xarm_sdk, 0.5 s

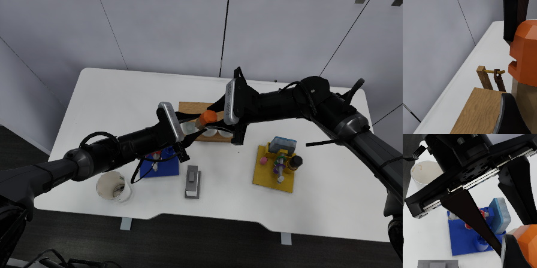R 365 26 355, 8 82 -57, 99 -1 12, 35. L 364 55 311, 54 -79 -29, -84 -46 -30, 30. Camera 83 24 858, 42 4 -91, 9 -100 0
right.set_servo_cartesian([364.6, 26.1, 354.6, 168.1, -54.2, 99.1])
right.set_gripper_position(295)
left.set_servo_cartesian([364.4, 54.9, 311.0, -134.1, -65.1, -104.3])
left.set_gripper_position(254)

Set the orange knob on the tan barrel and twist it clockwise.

right.set_servo_cartesian([364.0, 26.4, 351.9, 170.8, -54.8, 93.5])
right.set_gripper_position(0)
left.set_servo_cartesian([363.4, 52.8, 312.1, -133.7, -65.2, -105.0])
left.set_gripper_position(0)
